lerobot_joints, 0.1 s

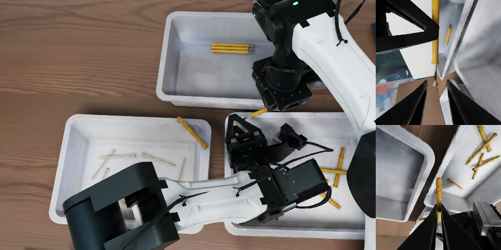R joints 26 119 108 -84 -10 87, 331 -57 157, -14 13 -98, -88 -47 7, 7. L joints -66 107 59 -27 -73 16, 290 11 151, 90 34 -29, -27 -10 -96, 34. Camera -5 10 873, 37 12 -92, 8 -99 -10
{"right_j1.pos": 26.3, "right_j2.pos": 118.6, "right_j3.pos": 108.3, "right_j4.pos": -84.0, "right_j5.pos": -10.4, "right_j6.pos": 86.8, "right_grip.pos": 8, "left_j1.pos": -66.2, "left_j2.pos": 107.1, "left_j3.pos": 59.2, "left_j4.pos": -27.4, "left_j5.pos": -72.7, "left_j6.pos": 15.9, "left_grip.pos": 38}

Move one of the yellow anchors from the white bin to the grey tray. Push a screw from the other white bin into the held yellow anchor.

{"right_j1.pos": 25.9, "right_j2.pos": 119.1, "right_j3.pos": 108.5, "right_j4.pos": -84.3, "right_j5.pos": -10.4, "right_j6.pos": 86.9, "right_grip.pos": 2, "left_j1.pos": -66.2, "left_j2.pos": 107.1, "left_j3.pos": 59.2, "left_j4.pos": -27.4, "left_j5.pos": -72.7, "left_j6.pos": 15.8, "left_grip.pos": 38}
